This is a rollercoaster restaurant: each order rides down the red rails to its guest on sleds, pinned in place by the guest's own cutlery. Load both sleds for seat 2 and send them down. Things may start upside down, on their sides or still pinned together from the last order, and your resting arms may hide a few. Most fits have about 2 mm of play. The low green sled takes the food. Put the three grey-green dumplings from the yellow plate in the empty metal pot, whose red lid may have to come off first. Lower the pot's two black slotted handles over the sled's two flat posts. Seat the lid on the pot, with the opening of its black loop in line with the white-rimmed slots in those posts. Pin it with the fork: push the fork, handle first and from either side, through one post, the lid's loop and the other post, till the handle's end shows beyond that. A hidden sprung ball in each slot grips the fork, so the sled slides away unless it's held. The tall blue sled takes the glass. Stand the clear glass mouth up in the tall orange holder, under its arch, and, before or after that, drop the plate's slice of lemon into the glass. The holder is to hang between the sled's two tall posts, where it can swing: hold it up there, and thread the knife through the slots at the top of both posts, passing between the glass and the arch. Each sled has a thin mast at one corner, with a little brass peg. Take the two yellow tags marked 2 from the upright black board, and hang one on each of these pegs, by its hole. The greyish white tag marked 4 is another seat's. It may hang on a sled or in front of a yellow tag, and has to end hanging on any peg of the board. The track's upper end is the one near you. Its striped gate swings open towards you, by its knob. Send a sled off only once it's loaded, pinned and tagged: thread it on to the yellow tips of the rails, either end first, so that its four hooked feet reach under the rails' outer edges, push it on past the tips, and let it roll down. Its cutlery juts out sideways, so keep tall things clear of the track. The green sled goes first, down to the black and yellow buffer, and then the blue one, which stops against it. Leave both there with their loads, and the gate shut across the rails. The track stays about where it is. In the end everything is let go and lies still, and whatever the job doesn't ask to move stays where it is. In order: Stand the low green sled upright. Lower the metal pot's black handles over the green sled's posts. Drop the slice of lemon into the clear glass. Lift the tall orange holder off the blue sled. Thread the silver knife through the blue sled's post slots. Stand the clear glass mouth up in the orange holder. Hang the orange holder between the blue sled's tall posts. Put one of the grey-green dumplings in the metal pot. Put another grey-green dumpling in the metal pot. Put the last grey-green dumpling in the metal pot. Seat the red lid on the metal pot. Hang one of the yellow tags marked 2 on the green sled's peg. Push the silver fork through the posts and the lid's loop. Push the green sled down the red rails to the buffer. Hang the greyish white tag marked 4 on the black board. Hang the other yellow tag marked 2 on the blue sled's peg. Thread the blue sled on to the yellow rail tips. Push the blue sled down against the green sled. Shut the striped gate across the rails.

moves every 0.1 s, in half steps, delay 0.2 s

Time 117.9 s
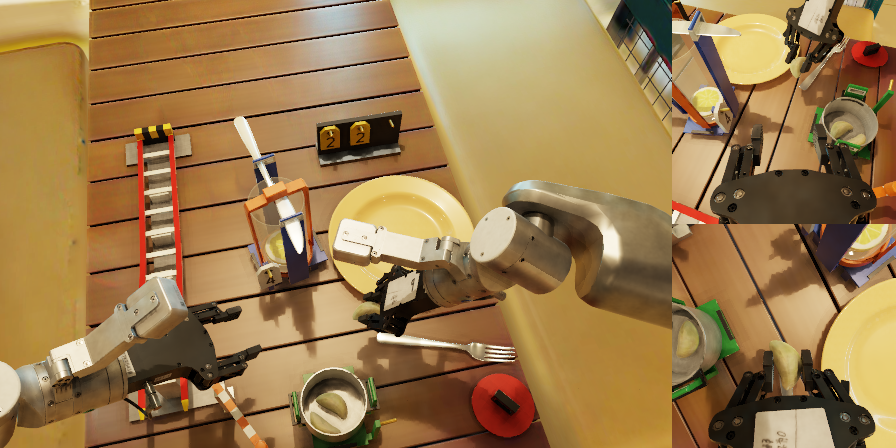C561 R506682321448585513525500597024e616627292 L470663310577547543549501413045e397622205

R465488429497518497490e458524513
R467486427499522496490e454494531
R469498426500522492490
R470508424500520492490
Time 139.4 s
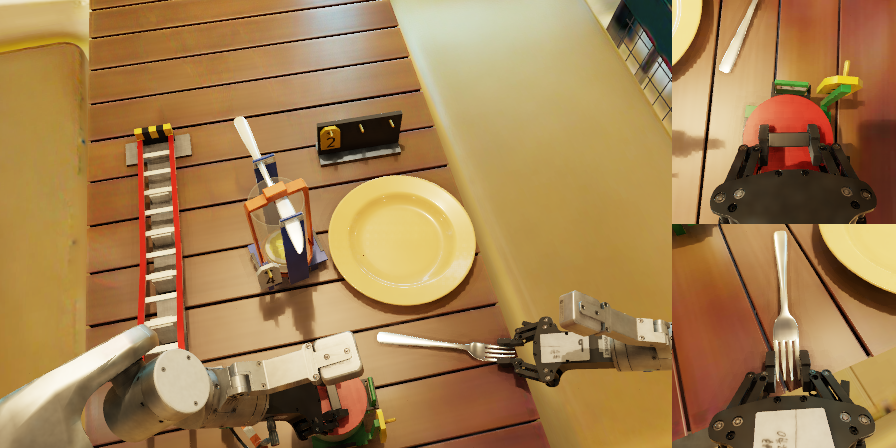C561 R555702314417554514516499599021e644614257 L496685296561577518527501404034e396616235

R500500500500500500480
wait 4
R501476494500494500490
R500450490500488502490
R503440488503480505490
R504448482503474507490
R505456479503470507490
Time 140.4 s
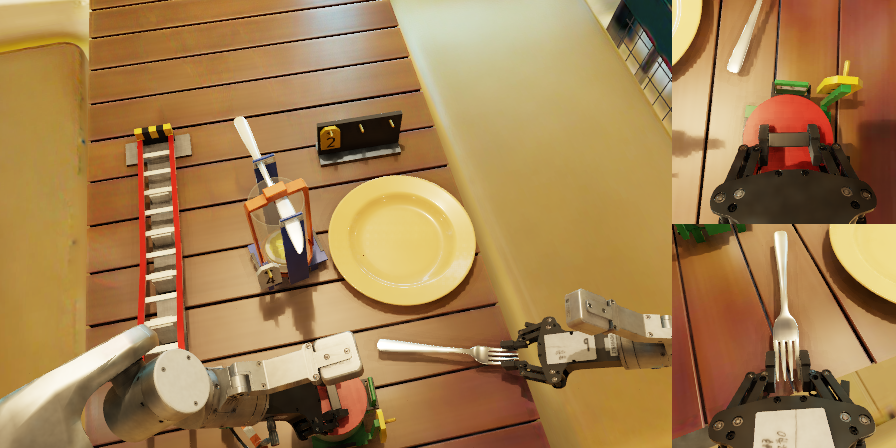C561 R555696311416553507509501600021e644612257 L496685296561577518527501404034e396616235

R506458483503470507490
R495466487503478505490
R482474490503484505490
R485484493502490502490
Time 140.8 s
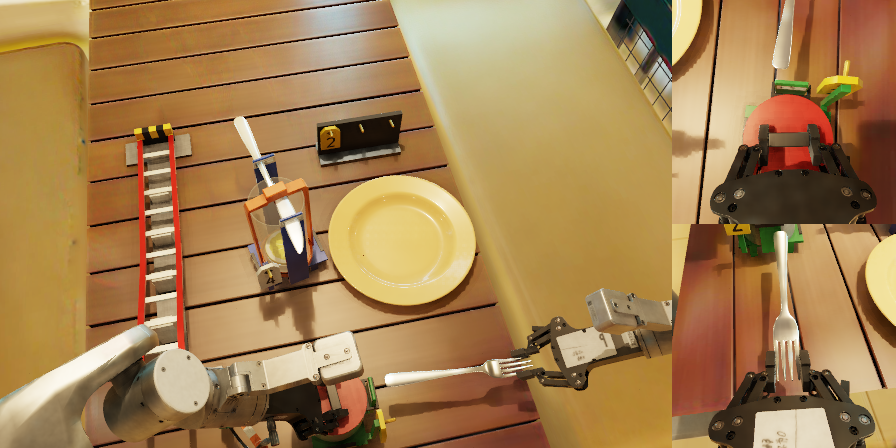C561 R557688306414549489488500599021e644611257 L496685296561577518527501404034e396616235

R491492502
R497496503
R498496502
R498496502
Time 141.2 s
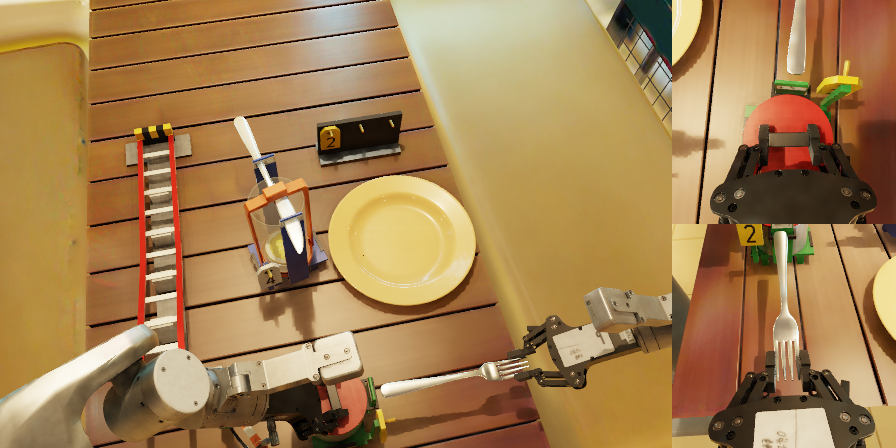C561 R555686305414548485483500598021e644612258 L496685296561577518527501404034e396616235

R498496502
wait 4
R492500498498502500490
R486500499496502499490
R488500499
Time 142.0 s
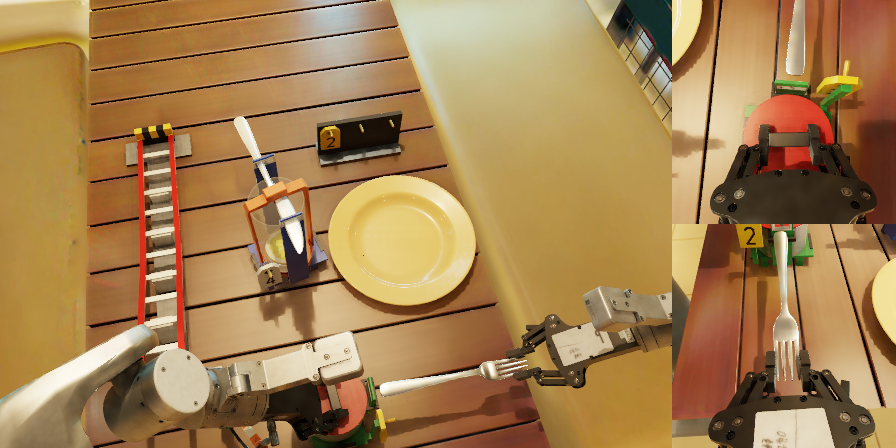C561 R554686305414548485483500598021e644612258 L496685296561577518527501404034e396616235

R488498499
R488498497
R486498497
R484500497
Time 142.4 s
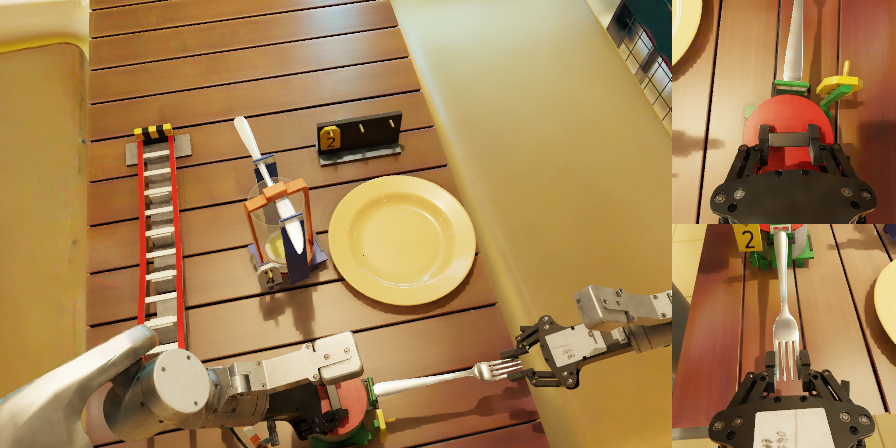C561 R552686305414549485483501599021e644612258 L496685296561577518527501404034e396616235

R482498496
R484496497
R486494497
R486494497
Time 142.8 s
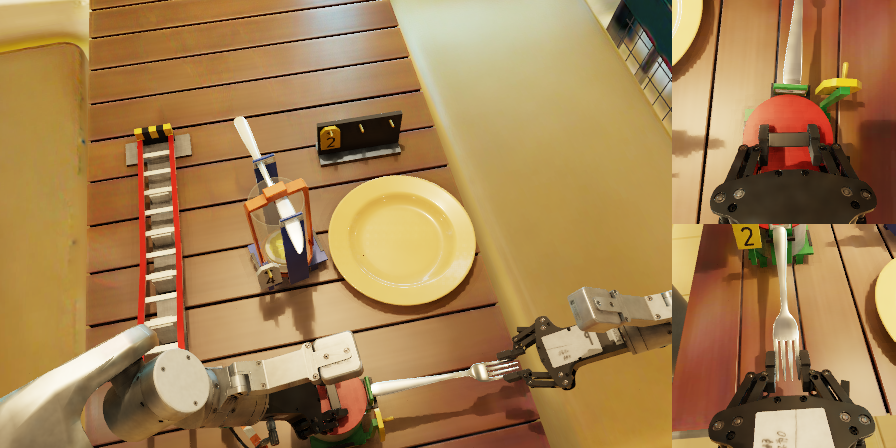C561 R551687305415550485484501599021e644612258 L496685296561577518527501404034e396616235

R486494497
R486494497
R487492495
R487492495
R487492495
R487492495
R487492495
R487492495
R487492495
R487492495
R493492496
R498492498
R502492498
R506496499
R512498501
R516500503
